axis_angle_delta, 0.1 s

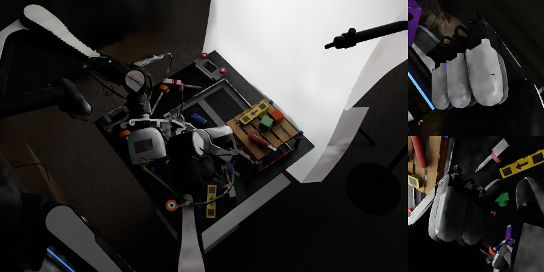R 352 -214 162, -31 -16 -94, -84 -42 34, 16, tips 37 92 68, 37 50 73, 23 74 6, 39 72 -7, 54 70 -20. L 256 -37 84, -38 18 -91, -46 -89 2, 17, tips 36 -95 72, 35 -51 75, 19 -74 13, 34 -73 -1, 48 -73 -14. Camera 27 -540 1142, 33 39 -86, 76 -65 0

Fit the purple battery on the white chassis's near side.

right position: 0.0 0.0 0.0; gripper: 2.2; thumb: 0.0 -0.1 0.0; index: 0.0 0.1 0.0
left position: 1.5 1.1 0.6; rotation: -0.04 0.08 1.00 17.0; gripper: 0.0; thumb: 0.0 0.0 0.0
